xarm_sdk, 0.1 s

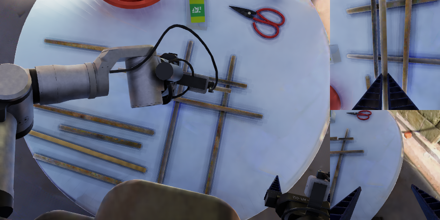R 244 -315 131, 71 0 -71, 1 -100 0, 103. L 446 30 64, 28 -23 -93, -96 -2 -28, 11. Camera 136 -15 1143, 21 5 -98, 21 -98 0
right.set_servo_cartesian([244.1, -314.5, 130.8, 179.9, -45.0, 0.5])
right.set_gripper_position(847)
left.set_servo_cartesian([446.4, 29.9, 63.7, -163.2, -13.0, -92.7])
left.set_gripper_position(91)

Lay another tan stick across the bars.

right.set_servo_cartesian([244.1, -314.4, 130.9, 179.9, -45.0, 0.5])
right.set_gripper_position(848)
left.set_servo_cartesian([445.8, -1.6, 59.3, -162.3, -12.6, -93.3])
left.set_gripper_position(0)
